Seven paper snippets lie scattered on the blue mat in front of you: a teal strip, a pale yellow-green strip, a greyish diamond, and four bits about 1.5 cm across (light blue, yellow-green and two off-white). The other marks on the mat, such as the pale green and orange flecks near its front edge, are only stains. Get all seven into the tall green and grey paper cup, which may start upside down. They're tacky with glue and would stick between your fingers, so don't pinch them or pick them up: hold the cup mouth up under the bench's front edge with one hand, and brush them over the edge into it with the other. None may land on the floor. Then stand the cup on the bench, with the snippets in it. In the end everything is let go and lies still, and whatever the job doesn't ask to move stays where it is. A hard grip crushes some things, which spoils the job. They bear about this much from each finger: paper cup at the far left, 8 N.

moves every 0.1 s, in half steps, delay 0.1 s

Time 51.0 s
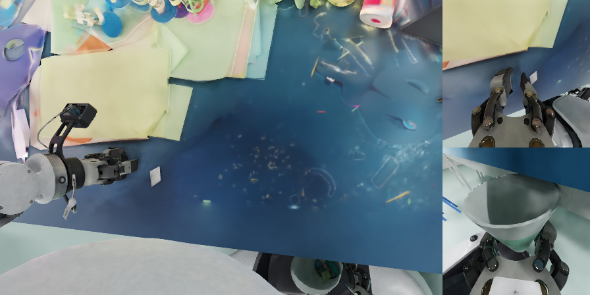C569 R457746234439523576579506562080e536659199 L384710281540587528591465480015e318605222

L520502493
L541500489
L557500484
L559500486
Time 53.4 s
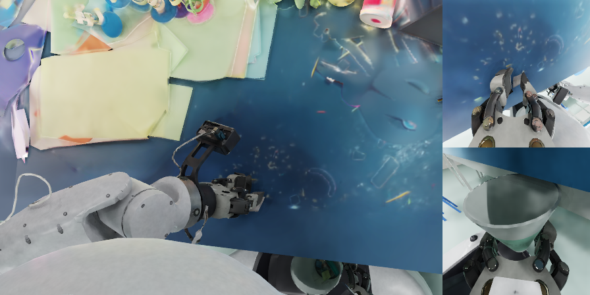C569 R457746234439523576579506562080e536659199 L445710264546587516584464459015e342642232

L550500469502534500500e534518526
L548500463500534500500
L546500461500536500500
L545500457500538500500
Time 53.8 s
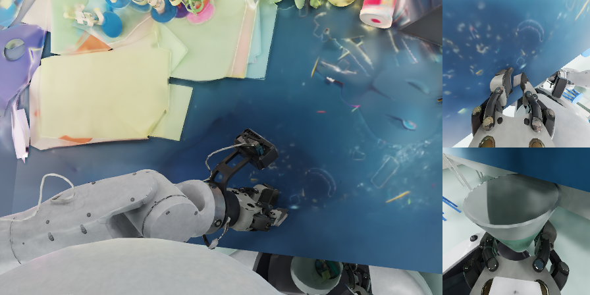C569 R457746234439523576579506562080e536659199 L455710257549587505571464439015e349645238

L545502451500538500500
L543502447500538500500
L538500441500536502500
L536500440502534502500
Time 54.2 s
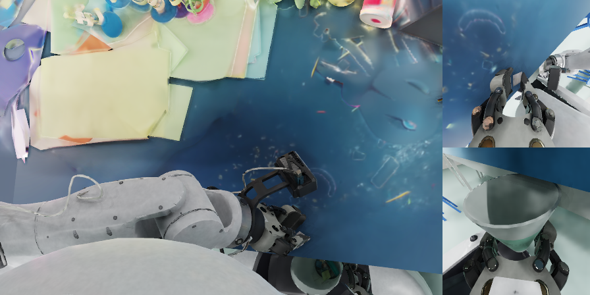C569 R457746234439523576579506562080e536659199 L464710246548587491551464422015e356648244

L529500450500524500500
L518502463500514500500
L509502479500506500500
L505500488
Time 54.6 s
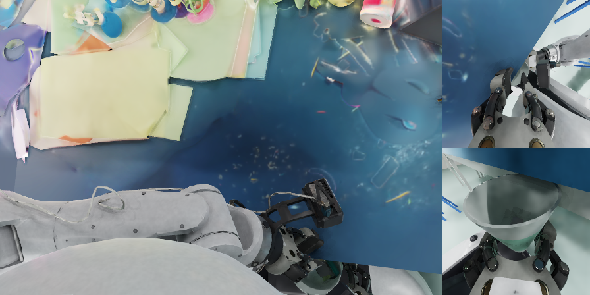C569 R457746234439523576579506562080e536659199 L469710237546587485539464415015e362649247

L500494498
L498488500
L502468526
L505452552
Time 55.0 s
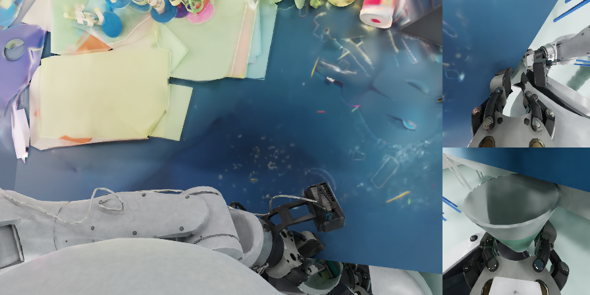C569 R457746234439523576579506562080e536659199 L469708237546587483538464415015e363649248

L508450564
L508454556
L506472530
L505490510
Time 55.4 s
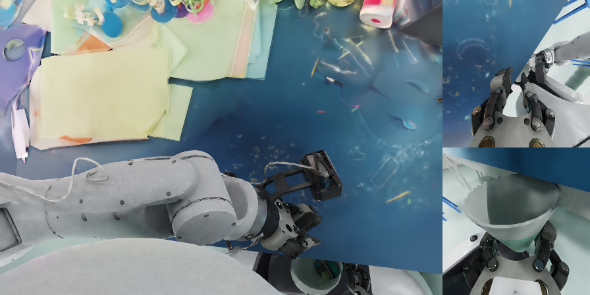C569 R457746234439523576579506562080e536659199 L470699247546587484539464415015e363646253

hold
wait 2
R524500498500506500500 L485494511500504500500
R546502497500512500500 L469488524500508500500
R570506494498516498500 L447482547502510500500
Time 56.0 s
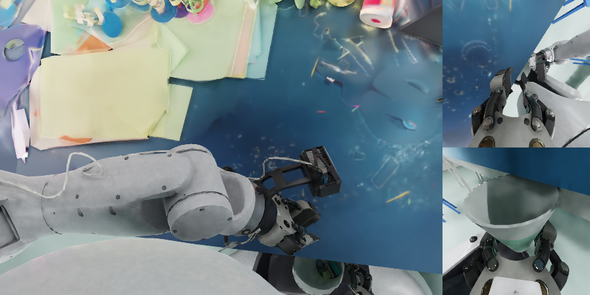C569 R459746234441523577580506559080e536659199 L468697248546587482536463414015e362645254

R580506493498520498500 L435478556502512500500
R584506491500520498500 L430478563502510502500
R583508489500520498500 L432476562502512502500e453448523
R571508478498520498500 L432476562502512502500e455444523
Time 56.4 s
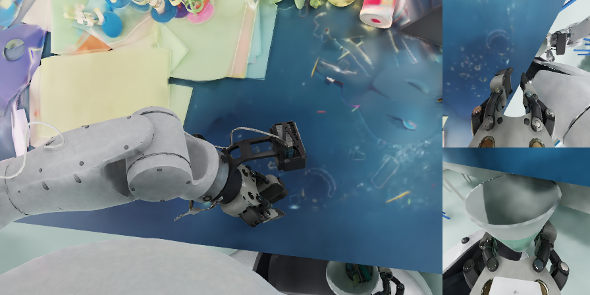C569 R474746234452523585588506548080e538657194 L455693258544587478527463411015e353638256

R556508464498518498500e483494457 L430476567502512502500
R535502454500516500500e473496452 L432478562502512502500
R527500448500518500500 L434478562502510500500
R512484465498510500500 L447482547502506500500
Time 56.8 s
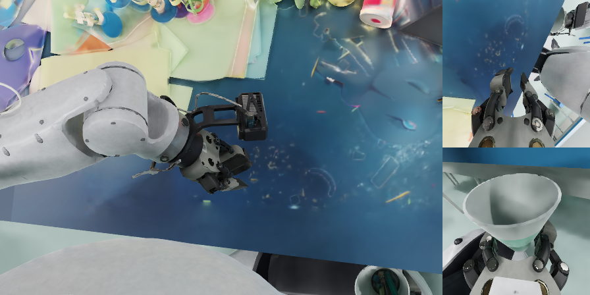C569 R485747228463523590593506536080e536656187 L442688269542587473517463409015e345628259

R503470484 L460488539502504502500e481460513
R506444498 L481494519e491468517
R506430498 L491498513
R506408498e576434471 L496500500
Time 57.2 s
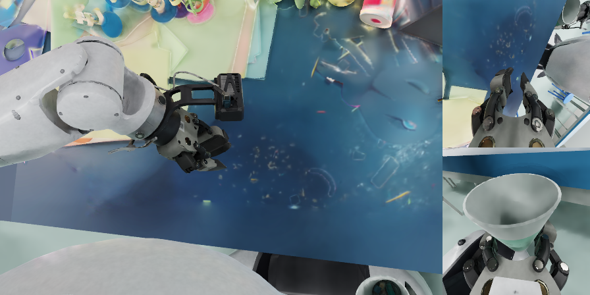C569 R485739225466523591594506533080e542651183 L436685275541587473515464408015e342622261

R504394496500498502500e576424471
R510388497
R508390498 Le499484510
R504390498502498502500 Le499480512
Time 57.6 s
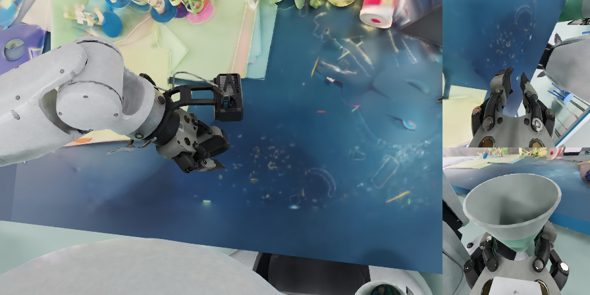C569 R485718225466523591594506534080e557637180 L435686275541587473515464408015e341622261

R502390498 L498500502
R501400514e547432511 L500500500
R500408528e543436517
R506442560502498500500
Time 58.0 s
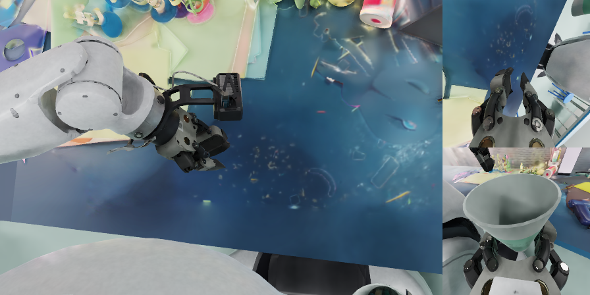C569 R485697227465522591594506535080e567625183 L435685275540587473515464408015e341620262

R503474580
R504492596
R504498598 Le499486508
R504502592 Le499484510
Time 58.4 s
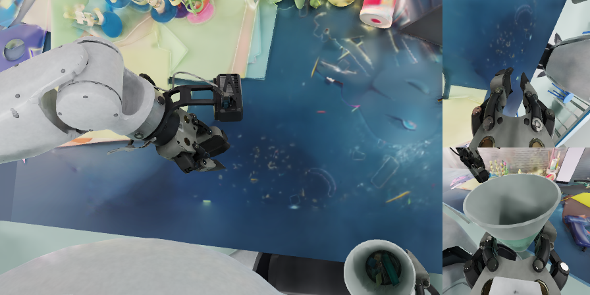C569 R486692242464522591593506536080e572621188 L435686275541587473515464408015e341619262

R503504584504500502500
R501518552
R502534524
R502532506
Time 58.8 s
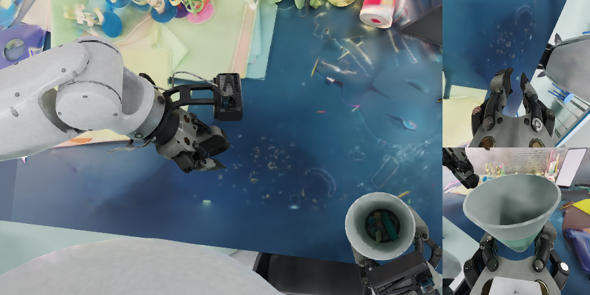C569 R486695255463520591593507536080e571624191 L435685275540587473515464408015e341618263

R500516504
R500508502
R500504500e495504490
Re495502490
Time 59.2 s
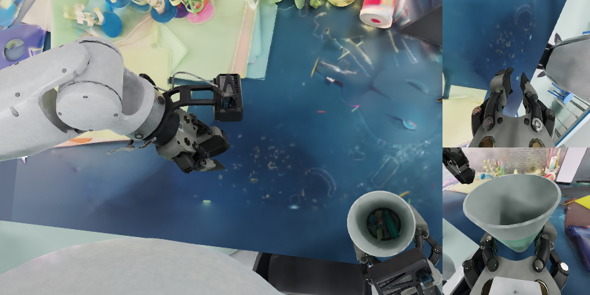C569 R486699256464520591593507536080e570626190 L435686275540587473515464408015e341617263

hold
hold
hold
hold
R500502500500500500532
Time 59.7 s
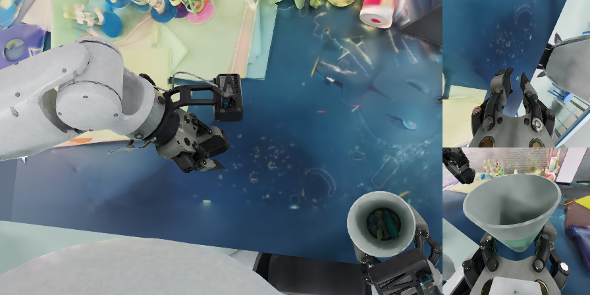C569 R486699256464520591593507536080e569626189 L435686275541587473515464408015e341617263

R500502500500500500532
R500500500500500500522
R500500500500500500505
hold
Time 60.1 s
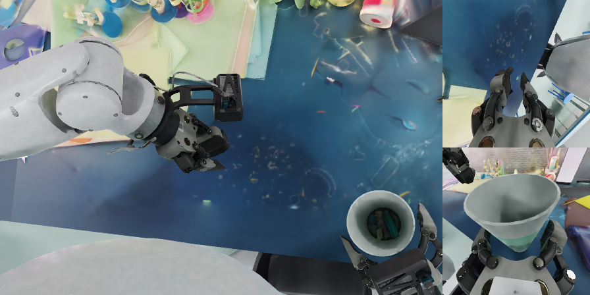C569 R486699256464520591593507536110e569626189 L435686275541587473515464408015e341617263

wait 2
R509496481
R518494463
R527494444
R530494434
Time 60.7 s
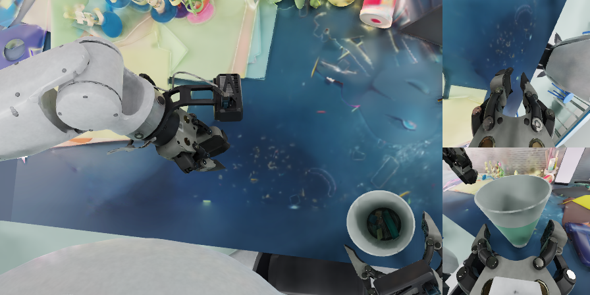C569 R489697251464519591593507536111e570624188 L435686275541587473515464408015e341617263

R526498440
R521500451
R512500473
R505502490
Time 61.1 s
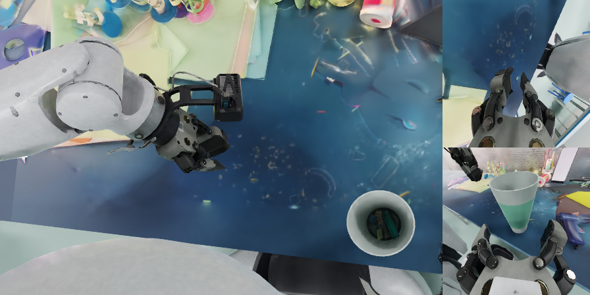C569 R493696241463520591593507536111e572620188 L435686275541587473515464408015e341617263

hold
hold
hold
hold
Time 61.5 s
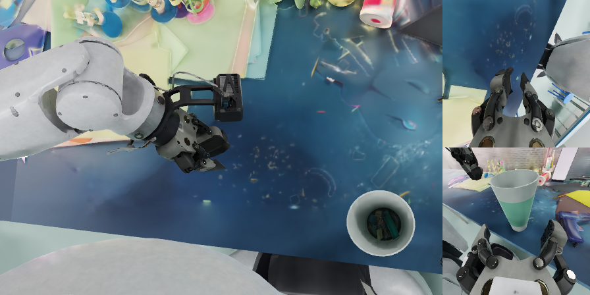C569 R493696241463520591593507536111e572620188 L435686275541587473515464408015e341617263

hold
hold
hold
hold
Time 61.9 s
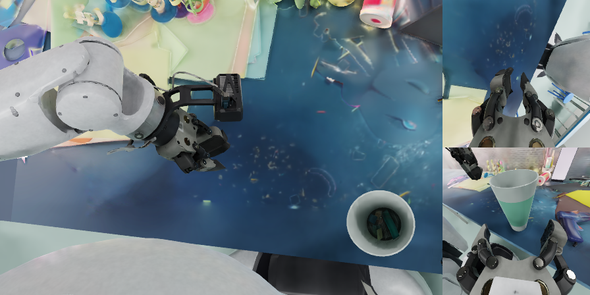C569 R494696241464520591593507536111e572620188 L435686275541587473515464408015e341617263

hold
hold
hold
hold
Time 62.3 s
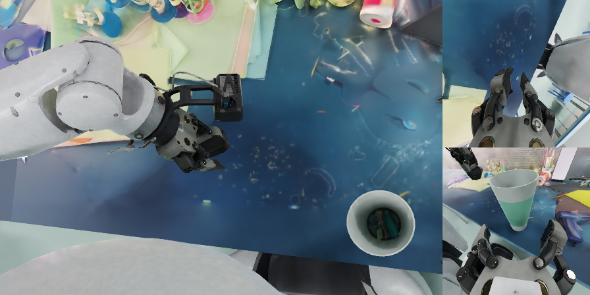C569 R494696241464520591593507536111e572620188 L435686275541587473515464408015e341617263

done
